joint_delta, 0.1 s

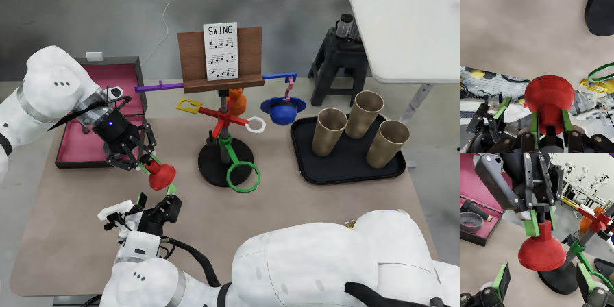R joints 49 26 33 -105 -94 93 99, 387 173 210, 97 -9 -22, 2 -89 46, 87. L joints -11 0 5 -112 -39 88 -38, 441 191 239, -39 -58 -71, 70 -69 18, 31. Camera -1 -8 982, 54 0 -84, -2 -100 -1

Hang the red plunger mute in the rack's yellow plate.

R500500500500500500500501 L499499499501503496499470
